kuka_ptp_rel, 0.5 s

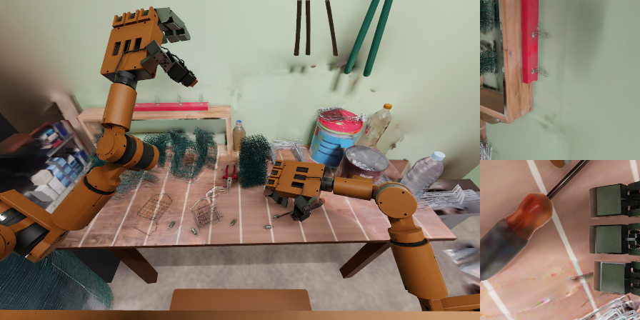R joints 121 -75 -102 -102 -112 -68 129, 468 -177 32, -9 -37 -92, -98 -15 16, 42, tips -136 -53 130, -139 -99 129, -119 -130 128, -97 -155 115. L joints -135 -74 -50 106 -126 42 -83, 662 168 438, 41 -38 -83, 79 60 12, 115, tips -130 41 142, -208 171 110, -183 201 106, -153 224 96. Torso joints 390. Base. Head 0 43. Camera 84 2 627, 73 0 -68, 0 -100 0

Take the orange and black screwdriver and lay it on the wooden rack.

R: PTP_REL {A1 -3.87, A2 1.46, A3 2.84, A4 -4.55, A5 -0.01, A6 2.72, A7 -1.25}
R: GRIP(49.0)
R: SET_thumb({thumb_x 0.3, thumb_y 1.2, thumb_z 1.1})
R: SET_index({index_x -8.5, index_y -7.1, index_z 2.2})
R: SET_middle({middle_x -8.3, middle_y -7.2, middle_z 1.2})
R: SET_ring({ring_x -7.4, ring_y -6.8, ring_z 1.0})
L: GRIP(114.0)
SET_base({forward 0.0, left 0.0, turn_left 0.10})
